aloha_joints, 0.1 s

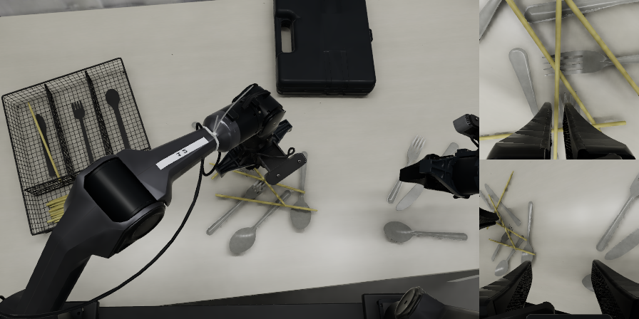R joints -38 85 -44 36 67 -49, 234 -331 145, 24 49 -84, -5 -85 -52, 59. L joints -48 135 -106 0 66 98, 310 -49 41, 1 -1 -100, -56 83 -1, 12. Camera -2 0 849, 37 -3 -93, -3 -100 2
[-0.837, 2.362, -1.856, -0.004, 1.157, 1.703, 0.12, -0.655, 1.477, -0.771, 0.620, 1.173, -0.857, 0.59]

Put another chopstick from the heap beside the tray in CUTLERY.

[-0.824, 2.390, -1.835, -0.011, 1.101, 1.709, 0.12, -0.655, 1.477, -0.771, 0.620, 1.173, -0.857, 0.60]
